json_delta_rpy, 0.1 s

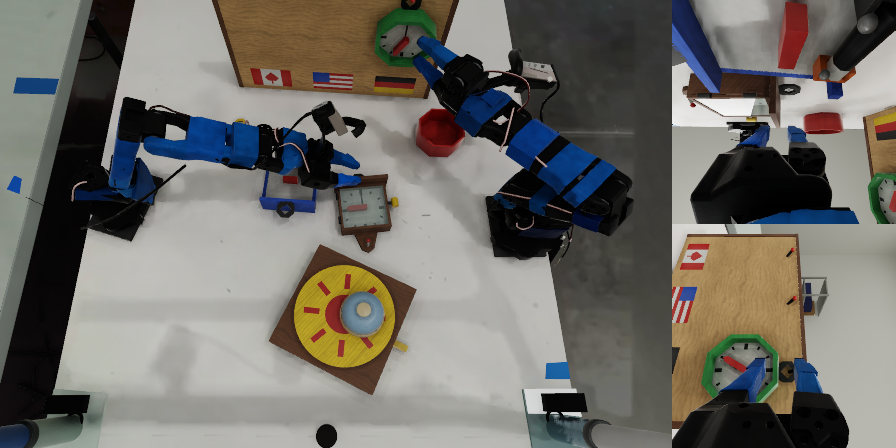R 164 -135 202, 69 72 1, 0 -1 100, 23. L 61 -49 57, 12 -82 -56, 99 15 0, 19. Camera -258 -45 623, 37 2 -93, 7 -100 0

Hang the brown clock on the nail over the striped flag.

{"right": {"position": {"x": -0.2, "y": 0.1, "z": 1.0}}, "left": {"position": {"x": -1.8, "y": -3.2, "z": -5.4}, "grip": 0.16}}
